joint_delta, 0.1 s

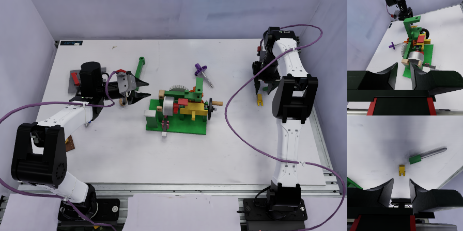R joints -3 145 136 -80 0 -1, 457 -334 51, -1 0 -100, -4 -100 0, 43. L joints -8 89 50 16 65 41, 371 114 193, 27 -95 -17, -92 -20 -32, 35. Camera -155 3 955, 48 2 -88, 0 -100 -2

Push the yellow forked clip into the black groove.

R500487456542497504501 L500500500500500500501
